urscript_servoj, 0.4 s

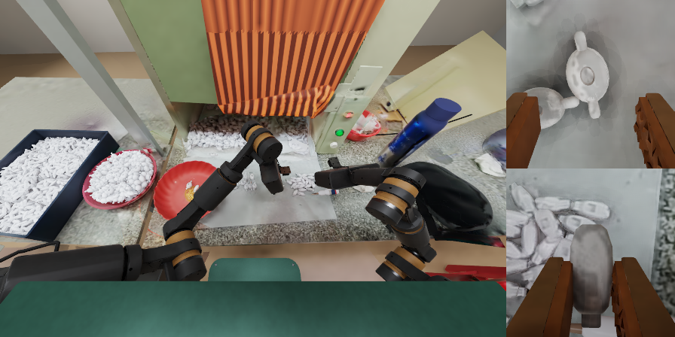R joints 134 -88 42 123 7 -117 -138, 449 -246 99, 53 12 -84, 20 -98 -1, 11. L joints -121 -132 138 -78 1 105 25, 447 -83 56, 3 -32 -95, -99 -12 1, 29. Base. Head 0 57. Camera 147 2 610, 54 0 -84, 0 -100 -1
servoj([2.3441, -1.5439, 0.7323, 2.1431, 0.1192, -2.0435, -2.4136]) # right
rq_move(216) # right
servoj([-2.1150, -2.2969, 2.4137, -1.3632, 0.0196, 1.8410, 0.4445]) # left
rq_move(153) # left
set_base([0.000, 0.000, 0.0000])
set_head([0.0010, 1.0007])

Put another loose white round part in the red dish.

rq_move(238) # right
servoj([-2.0793, -2.2962, 2.4304, -1.3302, 0.0636, 1.7750, 0.3873]) # left
rq_move(151) # left
set_head([0.0000, 0.9994])
